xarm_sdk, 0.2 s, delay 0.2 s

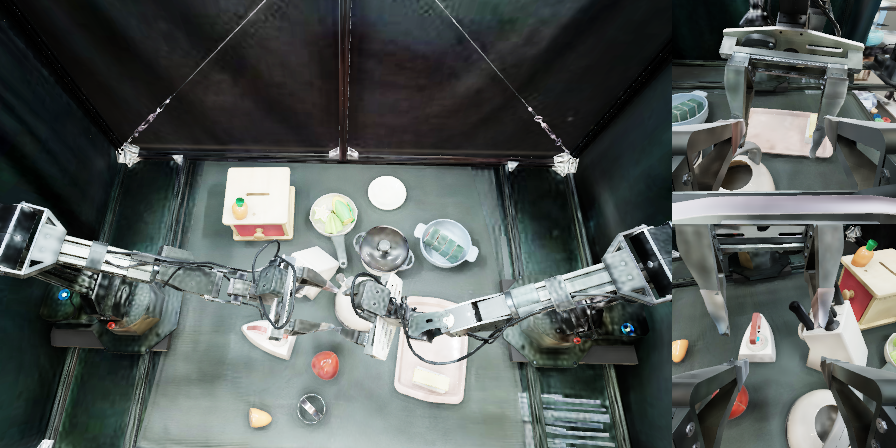R -28 -10 185, 20 82 -53, 97 -24 -1, 62. L -30 13 222, -10 -97 -23, -99 9 6, 62. Camera -210 -12 1015, 40 2 -91, 3 -100 -1
right.set_servo_cartesian([-28.4, -10.3, 184.9, -179.0, -57.9, 75.4])
right.set_gripper_position(850)
left.set_servo_cartesian([-29.9, 12.9, 221.9, 165.1, -76.3, -80.8])
left.set_gripper_position(850)

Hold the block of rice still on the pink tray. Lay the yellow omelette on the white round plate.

right.set_servo_cartesian([-57.4, -63.1, 166.7, -178.0, -54.9, 74.7])
left.set_servo_cartesian([-43.1, -36.6, 205.7, 180.3, -65.2, -95.5])
